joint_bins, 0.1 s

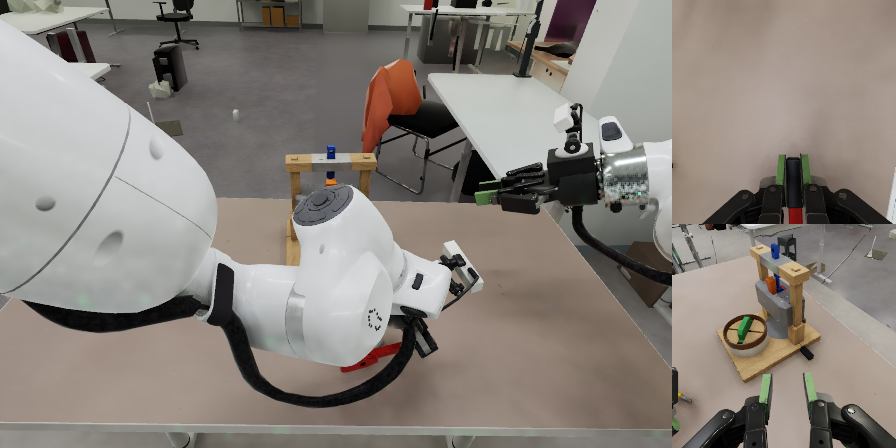R joints 70 -73 -76 -158 -32 161 -42, 466 -277 221, 42 79 -44, 88 -47 0, 28. L joints -102 14 36 -130 -49 168 52, 284 -161 55, 14 -48 -86, -95 -30 1, 16. Camera -78 -1 563, 79 -2 -61, -1 -100 3

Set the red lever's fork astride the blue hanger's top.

128 128 128 128 128 128 128 86 129 129 127 128 126 128 130 0
